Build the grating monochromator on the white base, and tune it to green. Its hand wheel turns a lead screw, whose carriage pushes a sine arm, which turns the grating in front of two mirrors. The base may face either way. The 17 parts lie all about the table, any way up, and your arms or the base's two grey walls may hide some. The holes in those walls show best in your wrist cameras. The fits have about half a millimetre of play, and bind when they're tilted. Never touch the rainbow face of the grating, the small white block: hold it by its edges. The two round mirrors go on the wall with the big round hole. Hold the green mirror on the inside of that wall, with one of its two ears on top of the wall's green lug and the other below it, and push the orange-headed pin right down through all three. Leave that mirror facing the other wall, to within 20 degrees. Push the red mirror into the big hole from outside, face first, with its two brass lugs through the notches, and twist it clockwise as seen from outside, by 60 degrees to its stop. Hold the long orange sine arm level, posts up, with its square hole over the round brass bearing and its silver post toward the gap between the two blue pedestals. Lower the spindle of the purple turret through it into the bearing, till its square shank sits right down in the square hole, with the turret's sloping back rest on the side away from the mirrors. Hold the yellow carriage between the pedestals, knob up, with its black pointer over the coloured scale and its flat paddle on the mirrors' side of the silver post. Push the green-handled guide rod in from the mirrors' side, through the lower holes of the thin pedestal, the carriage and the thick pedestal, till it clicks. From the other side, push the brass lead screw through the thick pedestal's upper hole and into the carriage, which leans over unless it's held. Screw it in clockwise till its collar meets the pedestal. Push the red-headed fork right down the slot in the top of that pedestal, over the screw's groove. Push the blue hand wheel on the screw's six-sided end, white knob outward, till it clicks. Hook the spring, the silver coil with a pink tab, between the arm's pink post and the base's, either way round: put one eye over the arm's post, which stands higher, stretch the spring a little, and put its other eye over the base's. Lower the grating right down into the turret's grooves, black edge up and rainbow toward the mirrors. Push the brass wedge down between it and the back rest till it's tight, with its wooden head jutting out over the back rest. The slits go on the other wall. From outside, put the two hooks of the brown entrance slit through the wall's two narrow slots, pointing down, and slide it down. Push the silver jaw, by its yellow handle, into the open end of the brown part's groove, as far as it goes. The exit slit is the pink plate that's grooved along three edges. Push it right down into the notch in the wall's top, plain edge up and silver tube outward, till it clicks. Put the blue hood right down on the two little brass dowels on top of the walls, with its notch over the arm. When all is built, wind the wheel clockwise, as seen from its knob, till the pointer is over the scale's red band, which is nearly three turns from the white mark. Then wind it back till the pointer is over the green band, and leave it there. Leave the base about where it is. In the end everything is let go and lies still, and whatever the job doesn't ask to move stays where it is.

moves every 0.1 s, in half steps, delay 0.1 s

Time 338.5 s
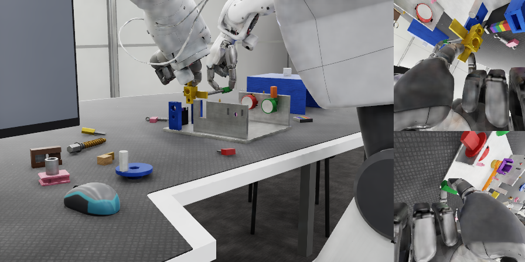C511 R520535601531591472568458440012e596441589 L497528566532578554417495556012e480466450

R497518494 L501520499
R497518494499498501491 L503520500
R499516496 L501514501
R499516496 L500510500
R499514496497500500491 L501510499e499494507
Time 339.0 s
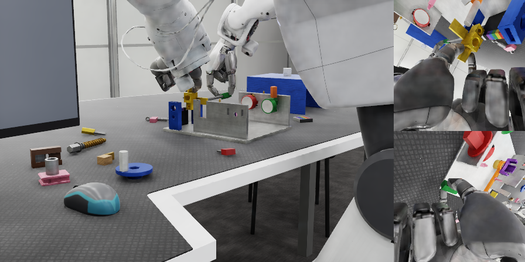C511 R520539599530591472568458440012e595444589 L497532566532578554417495556012e481467451

R499512496 L501508499e497492508
R499512496 L500504503
R499512496 L500506500
R499510496499498501491 L501506499
R499508496 L500506500
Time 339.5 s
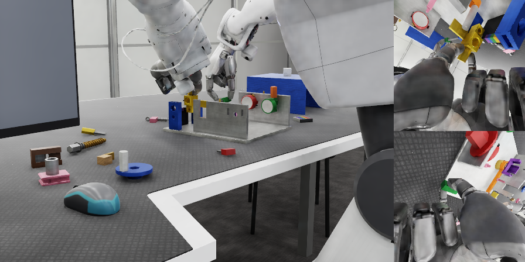C511 R519542599530591470569458441012e594446589 L497534566532578554417495556012e481467452

R499508499 L500504500
R499508499 L501504499
R500506497 L501504499
R500506497499500501491 L500504500
R499508499 L500504500
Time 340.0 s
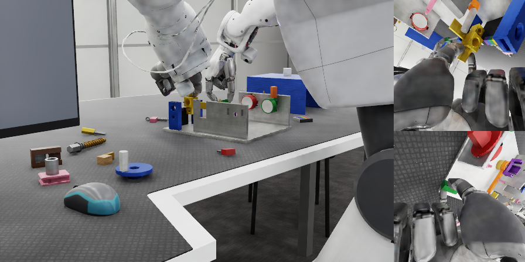C511 R519544598530591470569458441012e593447588 L497535566532578554417495556012e481467452

R499508499 L500506500
R499508496 L500506500
R499508496 L503504500
R497508497499498501491 L501504499
R499508499 L500506500
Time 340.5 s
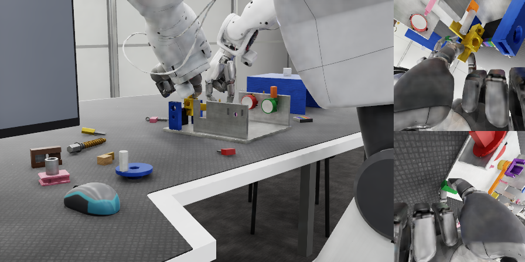C511 R519546598530591470569458442012e593448588 L497536566532578554417495556012e481468453

R500506497 L500506500
R500504497 Le499492507
Le497492506
hold
hold
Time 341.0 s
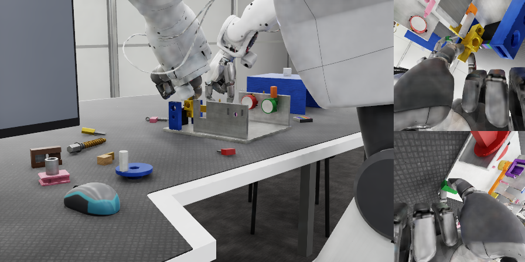C511 R519547597529591469570458442012e592449588 L497537566532578553417496556012e481467454

hold
hold
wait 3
L500500500497500500490
L501498499
hold
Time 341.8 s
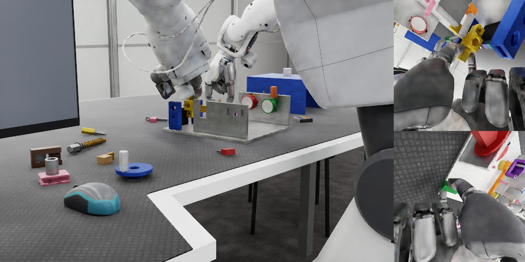C511 R519547597529591469570458442012e592449588 L497537566532579553417496556012e481467454

hold
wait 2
L497500500497500500490
L497502500
hold
hold
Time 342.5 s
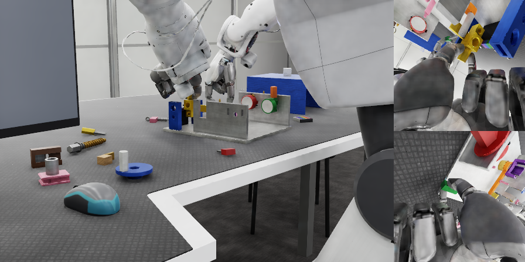C511 R519547597529591469570458442012e592449588 L497537566532579552417496556012e481466454

hold
hold
R499500499499502501491
R497500497499506501491
hold
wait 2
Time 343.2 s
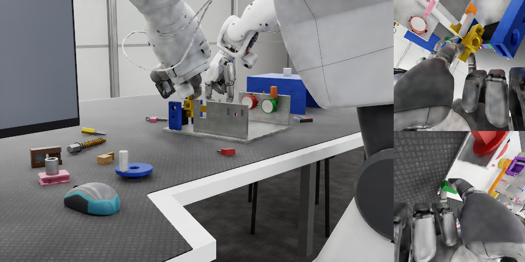C511 R518547597528591468569458441012e593449588 L497537566532579552417497556012e481466454

hold
R499502499
R499502499501500499491
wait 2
R497500497
R497500494
R496500493
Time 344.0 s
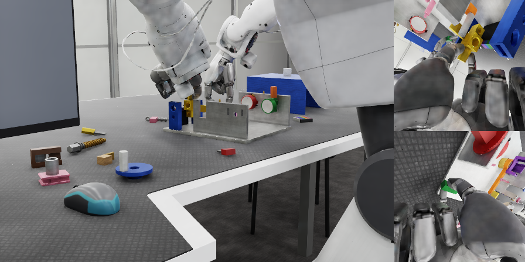C511 R518547596528591469569458441012e592450588 L497537566532579552417497556012e481466454

R494500494
R494500494
R496500496
R494500494
R496500493
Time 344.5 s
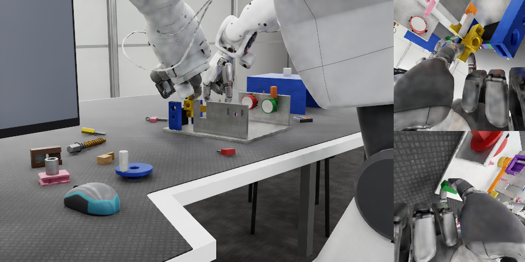C511 R517547595529591469569458441012e592450588 L497537566532579552417497556012e481466454

R496502496
R499502499
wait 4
R499500499
R496500496
R496500496
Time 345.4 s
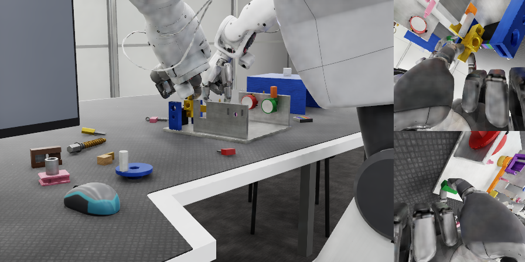C511 R516547594529591469569458441012e591450587 L497537566532579552417497556012e481466454

R496500496
R494500494
R496500493
R497500494
R494500494
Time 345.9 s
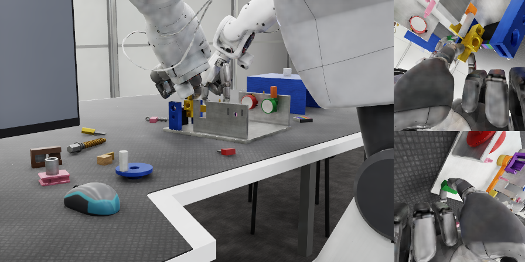C511 R515547593529591469569458441012e590450587 L497537566532579552417497556012e481466454

R496500496
R497500494
R496500493
R496500496
hold
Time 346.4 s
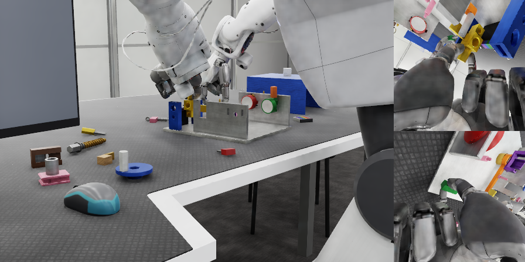C511 R514547592529591469569458441012e590450587 L497537566532579552417497556012e481466454

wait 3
R499500499
R497500497 L501500499
R497500497
R497500497 L500498500
hold
R499500499 L499498501
